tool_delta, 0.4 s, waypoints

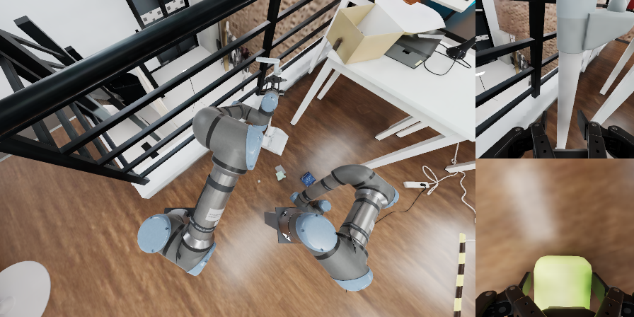R 587 1304 14, 0 100 -1, -39 1 92, 88. L 227 705 707, 26 55 80, 97 -15 -21, 49. Camera 1322, 0 94 33, 100 0 0

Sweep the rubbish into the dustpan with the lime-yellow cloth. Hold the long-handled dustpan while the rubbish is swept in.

R501500506500500500500 L497500506500500500499
